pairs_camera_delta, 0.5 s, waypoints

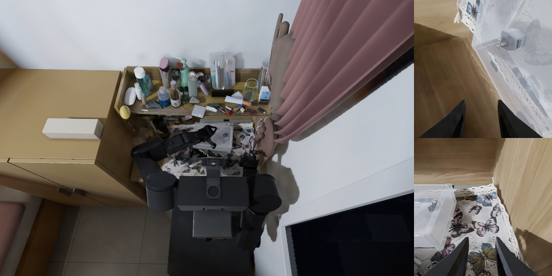R 248 88 1269, 11 -65 75, 99 11 -5, 30. L 44 -50 1341, 65 -30 70, -49 54 68, 37. Camera 1303, 1 -46 -89

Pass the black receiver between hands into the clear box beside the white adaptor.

R: position x=+0 y=+0 z=+0 rotation rx=-0.1 ry=+0.0 rz=+0.0 | L: position x=-35 y=+34 z=-17 rotation rx=-16.8 ry=+5.3 rz=-25.1 grip=+1
